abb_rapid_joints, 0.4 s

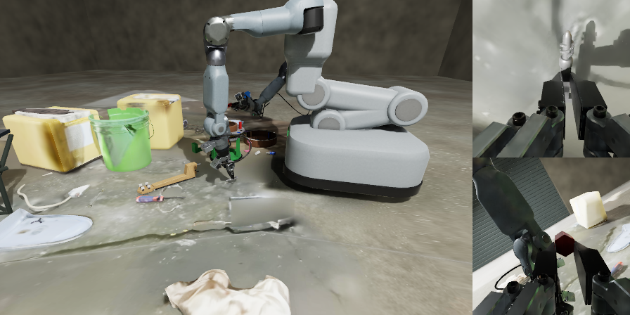R joints -49 41 -34 85 75 29 -52, 356 -23 337, 33 92 20, 87 -22 -45, 15. L joints -19 -68 143 -79 154 18 -5, 289 249 34, -21 -23 -95, 73 -68 0, 7. Camera 43 1275 603, 20 -89 -40, -98 -22 0
T_ROB_R: MoveAbsJ [-49.1,40.7,-33.8,84.9,75.4,29.3,-51.8], vmax, fine, tool0;
T_ROB_R: g_MoveTo 15.3;
T_ROB_L: MoveAbsJ [-18.8,-68.0,142.7,-78.7,153.7,18.2,-4.5], vmax, fine, tool0;
T_ROB_L: g_MoveTo 7.1;

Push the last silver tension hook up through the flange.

T_ROB_R: g_MoveTo 0.0;
T_ROB_L: MoveAbsJ [-19.2,-66.1,142.3,-79.3,151.4,18.3,-3.4], vmax, fine, tool0;
T_ROB_L: g_MoveTo 0.0;
